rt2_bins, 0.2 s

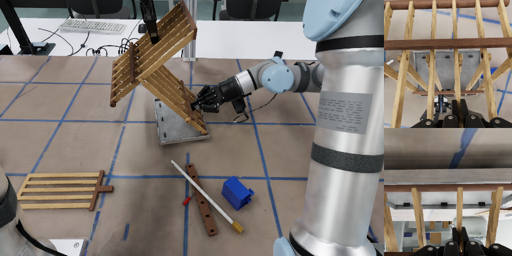R 542 -16 85, -18 89 -41, -98 -20 -1, 7. L 560 94 323, 2 -10 -99, 98 19 0, 7. Camera -88 -10 630, 70 -1 -72, 0 -100 1

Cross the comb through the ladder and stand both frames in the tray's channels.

0 128 128 128 128 128 128 255 129 123 122 128 128 128 254
